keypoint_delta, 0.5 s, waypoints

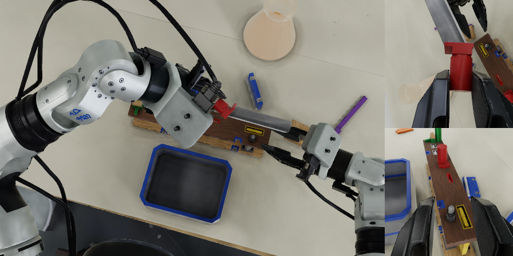R 130 784 188, -86 26 44, 45 1 89, 28. L 30 634 206, 70 71 0, -58 57 -58, 15. Camera 918, 0 97 25, 100 0 0

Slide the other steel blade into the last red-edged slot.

R500500500498500496502500504 L523501491443530549437552510
